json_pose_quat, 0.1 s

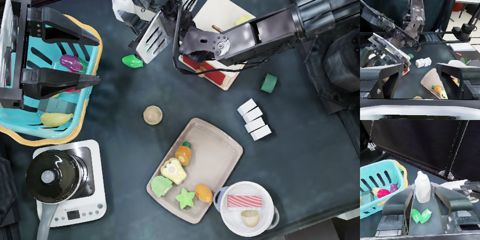R 204 -3 223, 76 54 -36, 57 -82 -3, 24. L 81 71 320, -27 -88 -38, -96 24 12, 51. Camera -104 3 707, 16 -6 -99, -32 -95 0
{"right": {"position": [0.204, -0.003, 0.223], "rotation": [0.179, -0.789, -0.237, -0.538], "gripper": 0.024}, "left": {"position": [0.081, 0.071, 0.320], "rotation": [0.466, 0.538, -0.634, 0.302], "gripper": 0.051}}

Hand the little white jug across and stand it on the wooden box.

{"right": {"position": [0.173, -0.004, 0.265], "rotation": [0.225, -0.776, -0.294, -0.510], "gripper": 0.000}, "left": {"rotation": [0.466, 0.537, -0.635, 0.301], "gripper": 0.052}}
